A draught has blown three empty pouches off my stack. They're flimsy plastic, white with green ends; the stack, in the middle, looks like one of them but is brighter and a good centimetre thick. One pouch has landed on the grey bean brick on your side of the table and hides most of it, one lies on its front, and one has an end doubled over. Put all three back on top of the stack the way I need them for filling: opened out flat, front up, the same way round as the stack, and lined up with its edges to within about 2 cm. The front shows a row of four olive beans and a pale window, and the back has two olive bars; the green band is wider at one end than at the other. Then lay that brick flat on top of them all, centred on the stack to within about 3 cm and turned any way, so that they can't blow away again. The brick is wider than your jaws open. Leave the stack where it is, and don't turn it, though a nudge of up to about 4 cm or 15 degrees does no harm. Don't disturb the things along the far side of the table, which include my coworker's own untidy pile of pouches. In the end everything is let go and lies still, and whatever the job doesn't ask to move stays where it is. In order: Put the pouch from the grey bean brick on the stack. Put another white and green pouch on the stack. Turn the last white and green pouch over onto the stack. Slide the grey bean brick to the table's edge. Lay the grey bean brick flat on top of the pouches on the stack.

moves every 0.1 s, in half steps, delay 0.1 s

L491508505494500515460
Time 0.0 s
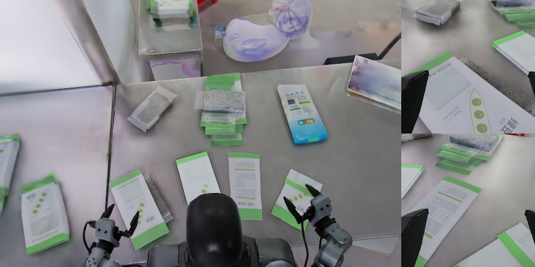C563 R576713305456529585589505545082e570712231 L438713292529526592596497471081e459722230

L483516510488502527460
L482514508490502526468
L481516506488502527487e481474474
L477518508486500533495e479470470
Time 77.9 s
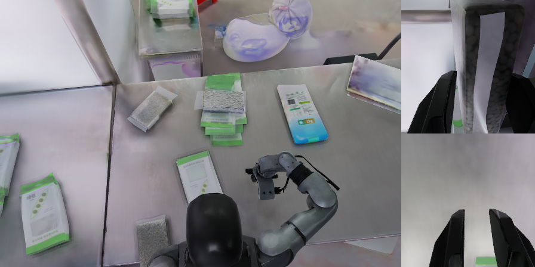C563 R549733321496600505400496494019e580676290 L460748250477515596503599485035e466694205

L501468502
L501462502
L500462504
L499462510506502503490
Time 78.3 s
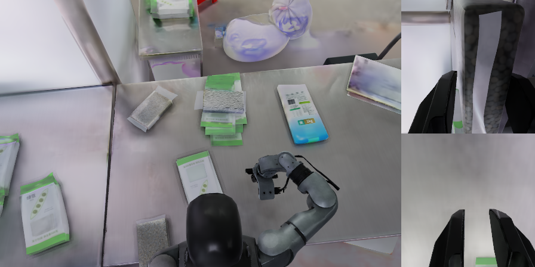C563 R549733321496600505400496494019e580676290 L460746250478519596504598482035e466690205

L496460514508504502490
L496456518509506504490
L495456519511506503490e503474498
L496456521511506503469e505474497
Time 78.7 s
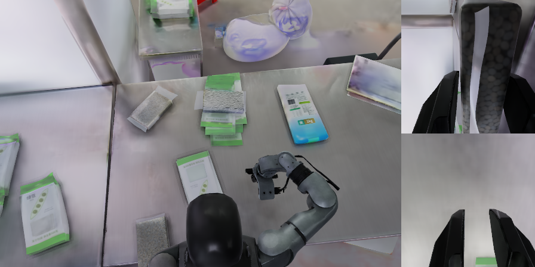C563 R549733321496600505400496494019e580676290 L460741252480519596504598481031e464685204

L496452521514506504469
L497450523516506505469
L497456520519504505490
L496468514516502505490
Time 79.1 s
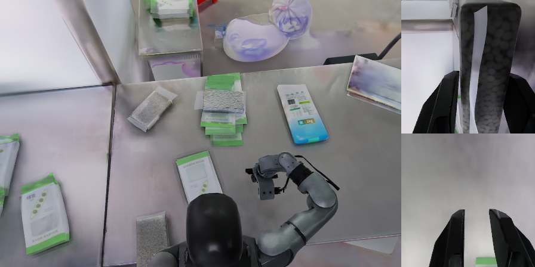C563 R549733321496600505400496494019e580676290 L459737253483521596504598480031e464681204

L498474508514500504490
L498474508514500504490
L498474508515500503490
L498474508516500505490
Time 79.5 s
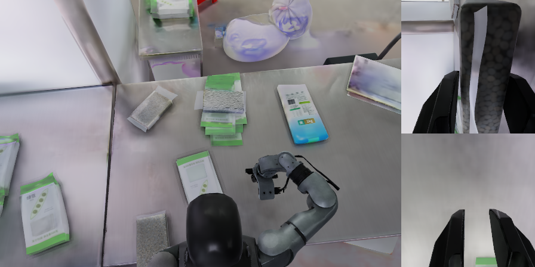C563 R549733321496600505400496494019e580676290 L459737254484521596504598479031e464681204

L497478506514500504490
L498486505508500502490
L499492503
L500496500
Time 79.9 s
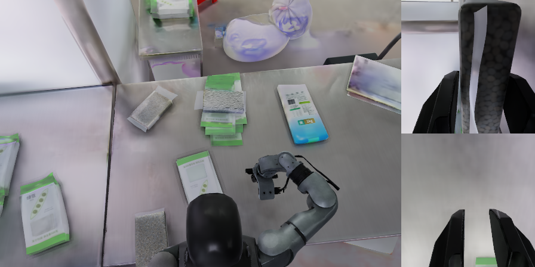C563 R549733321496600505400496494019e580676290 L459734255484515598502599486031e464681204

hold
hold
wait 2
L504500511498508501490
L505498522498516501490
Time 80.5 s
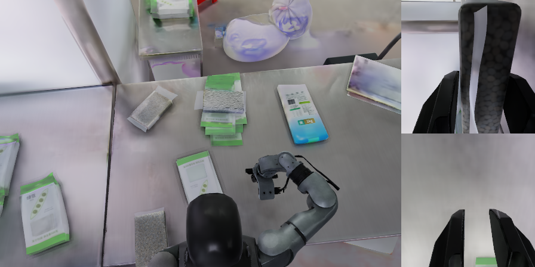C563 R549733321496600505400496494019e580676290 L459733255484514598502599487031e464681204

L507496533500522500490
L508494535500522500490
L506496527501514497490
L507496528502514499490
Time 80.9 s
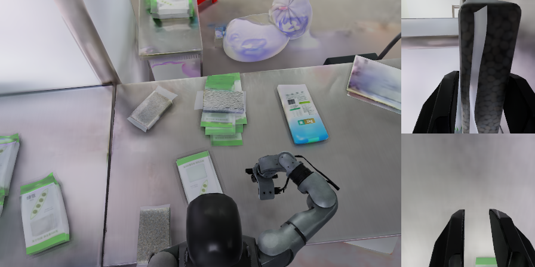C563 R549733321496600505400496494019e580676290 L460733259495515599500599485031e460680205

L506498531500518500490
L510496538500522500490
L510494538502524499490
L507494528502514499490
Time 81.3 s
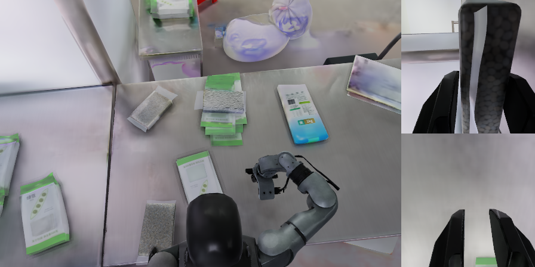C563 R549733321496600505400496494019e580676290 L461733263504516599498599484031e456680207

L507494528502516499490
L506496531502516499490
L507494537501522497490
L506492540502520499490
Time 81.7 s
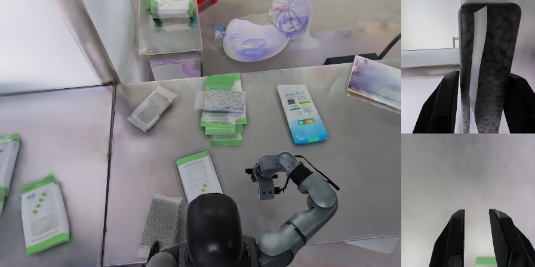C563 R549733321496600505400496494019e580676290 L463732268517516597496599485031e452680209

L505494529502514499490
L505494529503512498490
L507494533501516497490
L508492539501520497490
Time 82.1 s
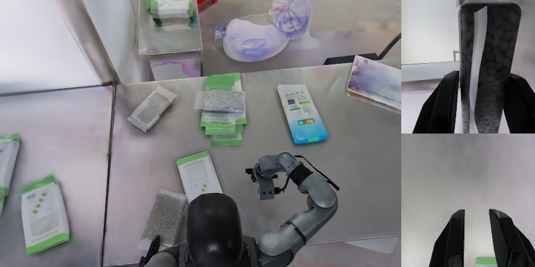C563 R549733321496600505400496494019e580676290 L464732272526516595494599485031e448680212

L509492541502520499490
L504492532503512498490
L506492531503514498490
L508492535503516498490
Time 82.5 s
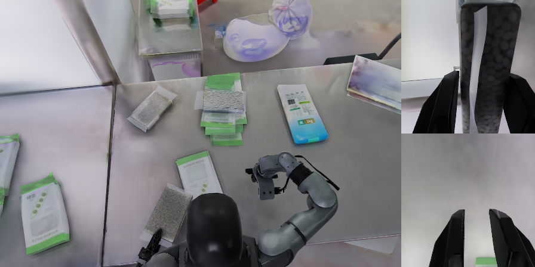C563 R549733321496600505400496494019e580676290 L465731277537517591492599485031e443681216

L512492539502520499490
L511492540502520499490
L506492531503514498490
L506490531503514498490
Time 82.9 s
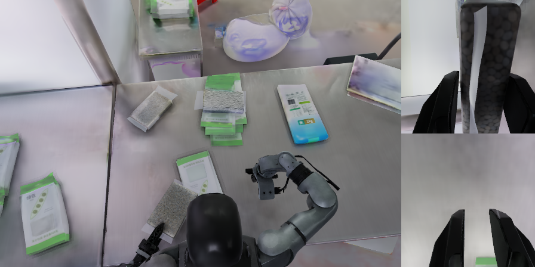C563 R549733321496600505400496494019e580676290 L467731282549517586491599486031e438682221

L505494534502514499490
L512492539503520498490
L512492542503520498490
L506494531502514499490
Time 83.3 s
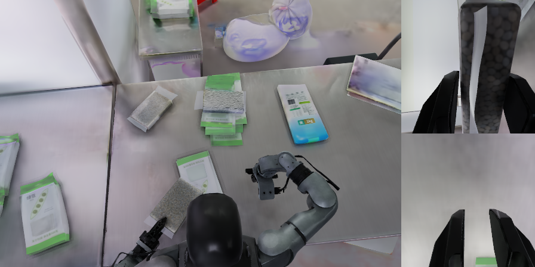C563 R549733321496600505400496494019e580676290 L469731287558516580489599487031e435683226

L508494530501512497490
L510492534503514498490
L513490541503518498490
L514494538501520497490
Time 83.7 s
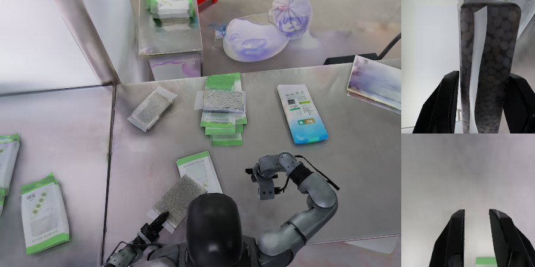C563 R549733321496600505400496494019e580676290 L471731291565516574488599489031e433685232

L509496529501514497490
L509494529501512497490
L512494530501514497490
L515490540503518496490
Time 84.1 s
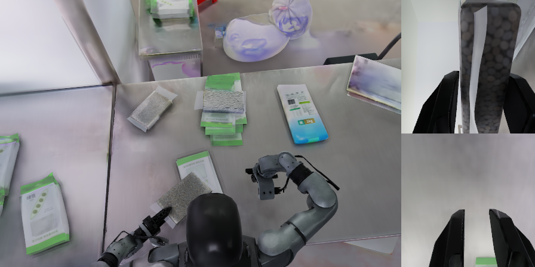C563 R549733321496600505400496494019e580676290 L473731294572516568488599489031e431686237

L514492538501518497490
L511496528499514498490
L511496528499516498490
L514492533501516497490
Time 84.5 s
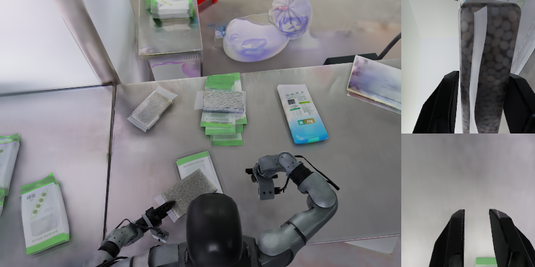C563 R549733321496600505400496494019e580676290 L476731300580516558487599491031e430691243

L514488538503518498490
L514492533502518499490
L512492530502516499490
L509492529502514499490
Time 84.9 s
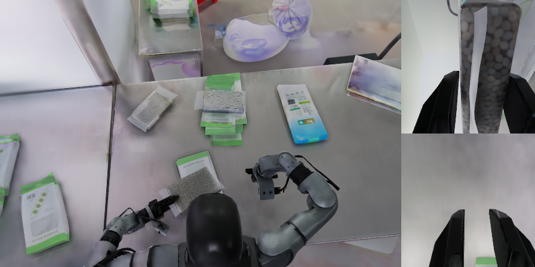C563 R549733321496600505400496494019e580676290 L479731304586515549487599493031e430696249

L508494527502514499490
L508492530503512498490
L508490530505510497490
L506488527505508497490
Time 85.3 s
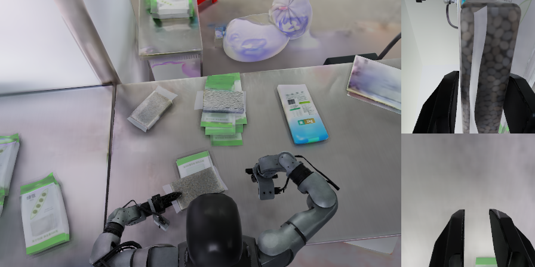C563 R549733321496600505400496494019e580676290 L481733307590516541486599492031e432700255

L506484527505508497490
L504482528507508496490
L504480528507506496490
L502482524507502496490
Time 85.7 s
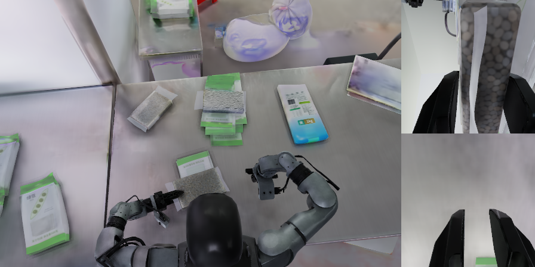C563 R549733321496600505400496494019e580676290 L483735309592516535486599492031e433703259

L500484521507500496490
L500482521509500495490
L499480523509498495490
L499482523510498497490
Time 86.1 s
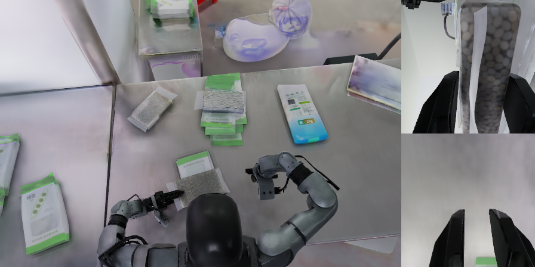C563 R549733321496600505400496494019e580676290 L483737309593516533486599492031e434704260

L499484523510498497490
L498486522510498497490
L498488522508498498490
L498488522509498500490
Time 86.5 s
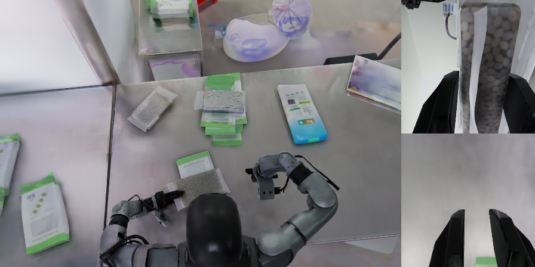C563 R549733321496600505400496494019e580676290 L483738309593514533487599492031e435705261

L498490522507500501490
L498490522507498501490
L497488520507498501490
L496486518505498502490
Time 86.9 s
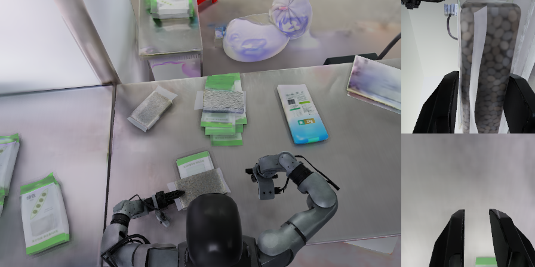C563 R549733321496600505400496494019e580676290 L483739310593513533488599493031e435706262

L496486518505498502490
L496486518
L496486518
L496486518505498502490
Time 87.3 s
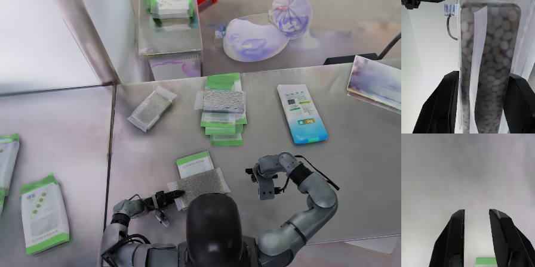C563 R549733321496600505400496494019e580676290 L483739310593514533488599494031e435706262

L496488514
L497488511
L498490505
L500492504
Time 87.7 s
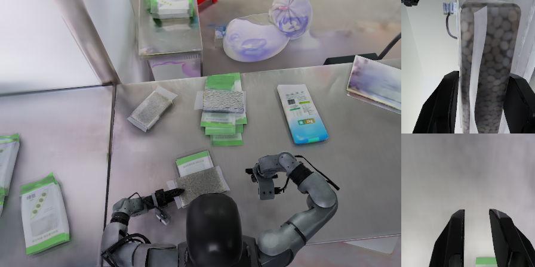C563 R549733321496600505400496494019e580676290 L483738311593515534486599495031e435706262

L502494503
L503494501
L503496501
L503496501
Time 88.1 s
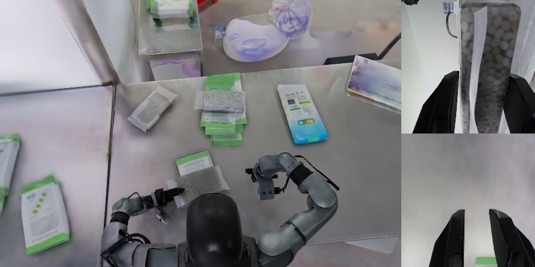C563 R549733321496600505400496494019e580676290 L483738312593515534486599495031e435706262

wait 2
L502502499
L502506499
L500510500
L499518498
L495522496495500512517
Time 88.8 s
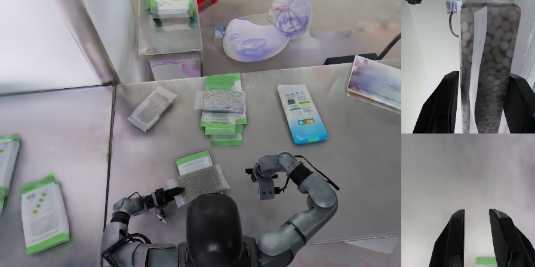C563 R549733321496600505400496494019e580676290 L483738312593513535488599496031e435706263

L494522494491500521517
L494518494492500518538
L493524492492500514526
L493524492494500510513
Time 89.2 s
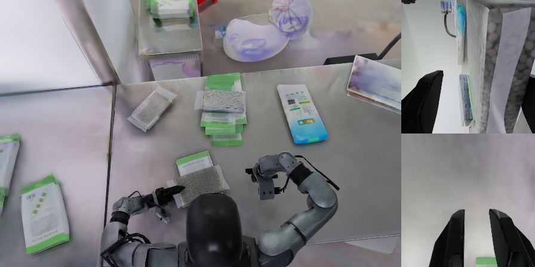C563 R549733321496600505400496494019e580676290 L483738313592517535484599495063e435706263

L493522492494500510500
L493522492494500510500
L493522492494500510500
L494518494495500507500
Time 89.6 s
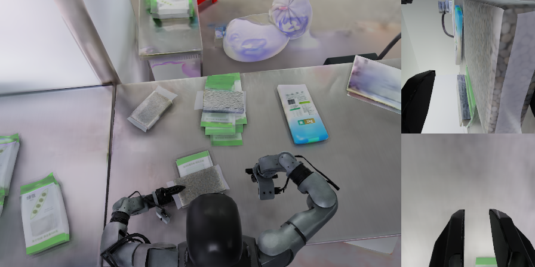C563 R549733321496600505400496494019e580676290 L483738312592518534483598495070e435706262

L483512491497500506500
L473510488497502506500
L468506484497502506500
L468506484495502507500
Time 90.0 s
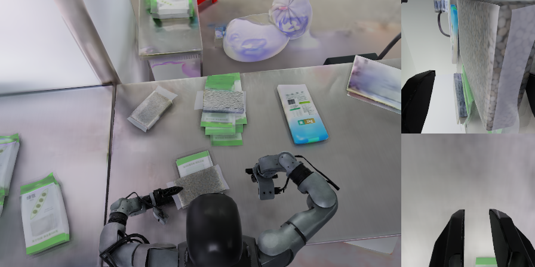C563 R549733321496600505400496494019e580676290 L481739312592521535480598494070e434705262

L471504484497500506500
L473498485497500506500
L474492487495500507500
L476484486495502507500
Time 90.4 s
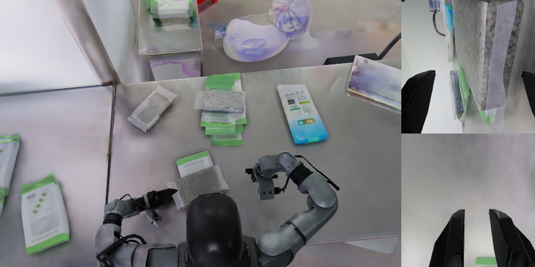C563 R549733321496600505400496494019e580676290 L475739309591524534477597492070e433702261

L477482488496502505500
L477482488496500505500
L478484489496500505500
L481480490497500506500
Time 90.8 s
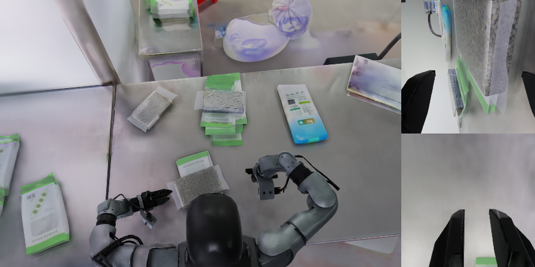C563 R549733321496600505400496494019e580676290 L470736308590529533472596491070e431697260

L483476491497500506500
L485474490495500507500
L486474492495500507500
L484474493497500506500
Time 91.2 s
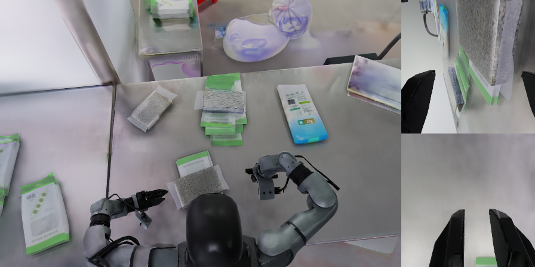C563 R549733321496600505400496494019e580676290 L467731306588533533468594489070e430691258

L484476493497500506500
L484474493496500505500
L490484494
L495494496
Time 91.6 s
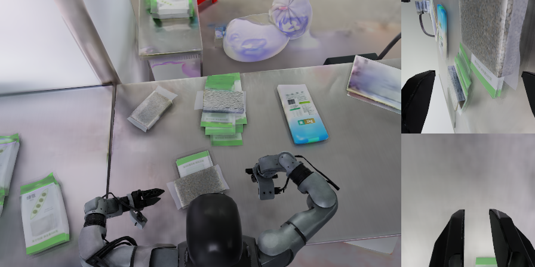C563 R549733321496600505400496494019e580676290 L464726305587537532465593488070e429686257

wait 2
L497502499
L497502499
L497504499
hold
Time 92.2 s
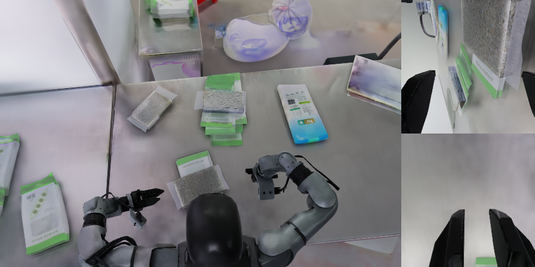C563 R549733321496600505400496494019e580676290 L464726305587537532466593488070e429686257

hold
hold
hold
hold
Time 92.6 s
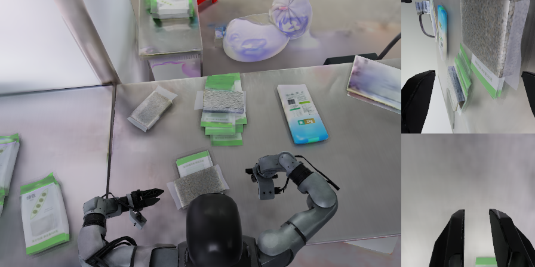C563 R549733321496600505400496494019e580676290 L464726305587537532465593488070e429686257

hold
hold
hold
hold
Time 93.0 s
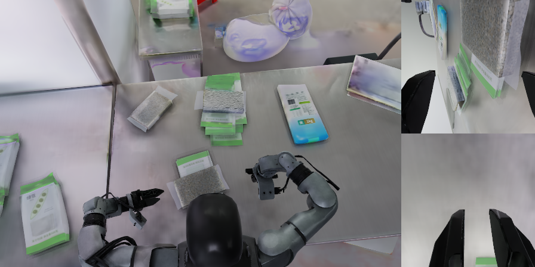C563 R549733321496600505400496494019e580676290 L464726305587537532465593487070e429686257

hold
hold
hold
hold
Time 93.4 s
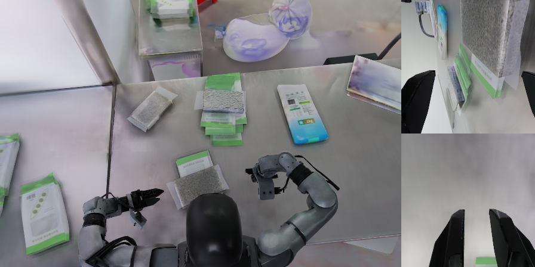C563 R549733321496600505400496494019e580676290 L464726305587537532465593487070e429686257

done
